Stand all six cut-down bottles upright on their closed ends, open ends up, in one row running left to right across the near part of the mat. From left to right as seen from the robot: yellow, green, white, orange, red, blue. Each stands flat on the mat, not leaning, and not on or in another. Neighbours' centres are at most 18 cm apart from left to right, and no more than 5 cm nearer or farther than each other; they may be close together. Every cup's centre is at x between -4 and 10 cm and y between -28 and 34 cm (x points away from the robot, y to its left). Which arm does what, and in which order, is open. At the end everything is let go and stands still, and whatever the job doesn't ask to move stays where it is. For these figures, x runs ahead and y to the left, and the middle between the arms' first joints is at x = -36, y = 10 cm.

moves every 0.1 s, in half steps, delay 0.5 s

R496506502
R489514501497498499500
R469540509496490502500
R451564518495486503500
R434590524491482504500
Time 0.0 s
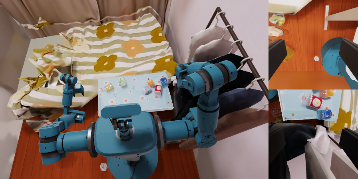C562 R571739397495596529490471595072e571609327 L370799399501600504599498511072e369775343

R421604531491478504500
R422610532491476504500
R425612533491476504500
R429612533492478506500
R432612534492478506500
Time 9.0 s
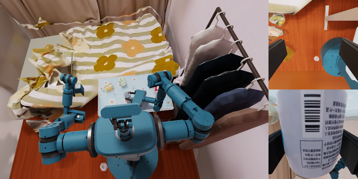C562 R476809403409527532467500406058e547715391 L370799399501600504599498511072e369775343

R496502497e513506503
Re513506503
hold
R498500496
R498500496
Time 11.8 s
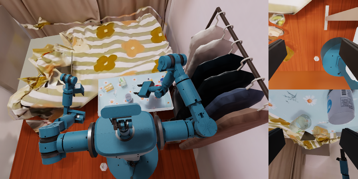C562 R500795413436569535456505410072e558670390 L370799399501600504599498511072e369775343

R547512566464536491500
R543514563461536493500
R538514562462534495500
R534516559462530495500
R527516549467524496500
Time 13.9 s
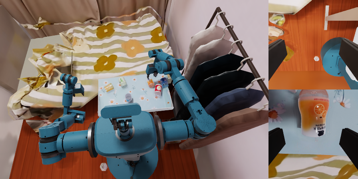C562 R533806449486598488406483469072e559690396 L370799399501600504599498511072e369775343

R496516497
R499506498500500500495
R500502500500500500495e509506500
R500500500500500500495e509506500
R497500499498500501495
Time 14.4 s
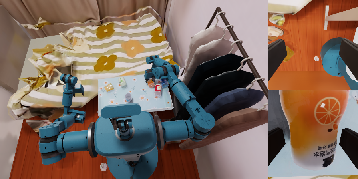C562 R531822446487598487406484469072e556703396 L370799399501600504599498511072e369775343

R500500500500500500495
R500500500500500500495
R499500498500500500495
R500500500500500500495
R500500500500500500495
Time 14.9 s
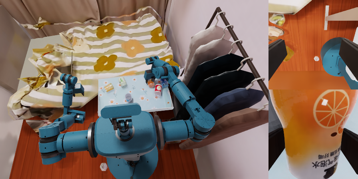C562 R531823447487598488406484469066e557705396 L370799399501600504599498511072e369775343

R500500500500500500495
R500500500500500500495
R500490500500500500508
R499478498
R500450500
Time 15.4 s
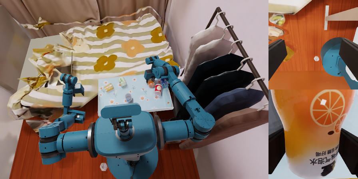C562 R531823447488598487406484469058e557705396 L370799399501600504599498511072e369775343

R501428502
R500442504
R499466503
R500484500
R500494500
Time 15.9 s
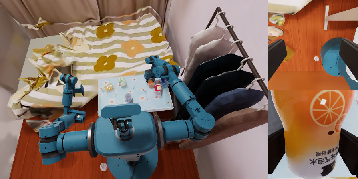C562 R531820446488598487406484469058e557702396 L370799399501600504599498511072e369775343

hold
hold
hold
R497500499503498501500
R496500497505498502500
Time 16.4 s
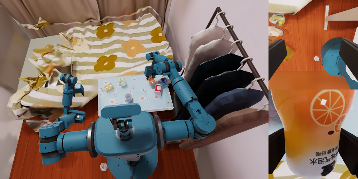C562 R531810447488598487406484469058e558693395 L370799399501600504599498511072e369775343

R487496493513494507500
R480494488519492511500
R476490483527490513500
R470488479533486517500
R469486473534486519500e520438486
R468486471535486521500e517454489
R467488470535488521500
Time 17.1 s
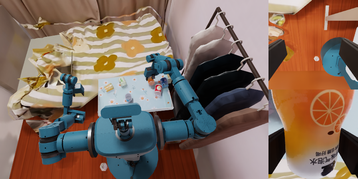C562 R530810446485599492407484466058e558687395 L370799399501600504599498511072e369775343

R468488471537490520500
R470490466535490521500
R470492463532494520500
R472492462532498520500e483534506
R474496457532498520500
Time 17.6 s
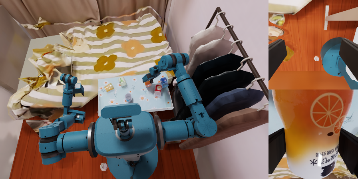C562 R521807441468593519416481450058e562671392 L370799399501600504599498511072e369775343

R477496454533502517500
R476496452531506518500
R476498447531510518500e522608522
R481500445532514515500e530628519
R487500444530520516500
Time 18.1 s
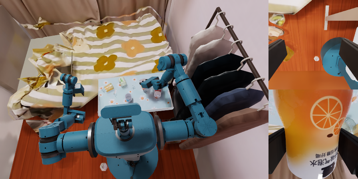C562 R511802433448570549423485438058e560675392 L370799399501600504599498511072e369775343

R482500437531520513500
R483508435530522510500
R485512438529522508500e487652462
R487524453521516505500e512628465
R498536470511514504500
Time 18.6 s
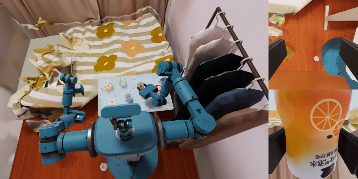C562 R506799422445541573418494443058e560701395 L370799399501600504599498511072e369775343

R499538485504506500500
R497542495e529552486
R500536500e541546488
R507530501
R502518499
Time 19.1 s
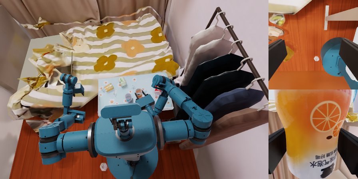C562 R503802408457517589410500457058e555735388 L370799399501600504599498511072e369775343

R500508500e524520495
Re523516497
R504502500
hold
hold
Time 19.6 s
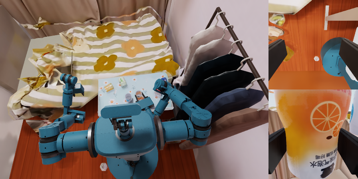C562 R502810407459516590409501458058e559746384 L370799399501600504599498511072e369775343

hold
hold
R500500500502500499515
R500500500502500499515
R500500500500500500507
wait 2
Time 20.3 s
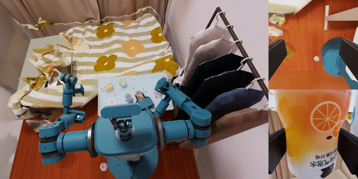C562 R503811407459515590409501458058e562748384 L370799399501600504599498511072e369775343

hold
R501498497
R504494494
R512478479
R515462463e523506502
R516450456e522502504
R524446454498500496500
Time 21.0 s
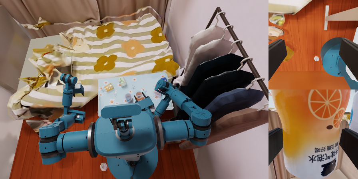C562 R502811407459515590409501458072e562748384 L370799399501600504599498511072e369775343

R499448480499490480500
R474452511500484469500
R454458550503476456500e497382547
R437468574503470445500e501348547
R445468586507466443500
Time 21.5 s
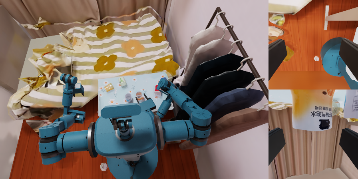C562 R506803400459515590409501458072e565748384 L370799399501600504599498511072e369775343

R450472583507462443500
R468476579509460442500
R480478571511456441500
R499484561511454441500e493360477
R512488555509452442500e488378468
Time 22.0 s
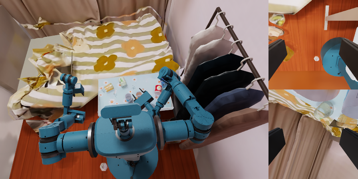C562 R496793407450534580428535440072e562719393 L370799399501600504599498511072e369775343

R536496545505452444500
R549498536504450442500
R572508524501446439500
R588512519497442441500e458448461
R609522508492440444500e486472480
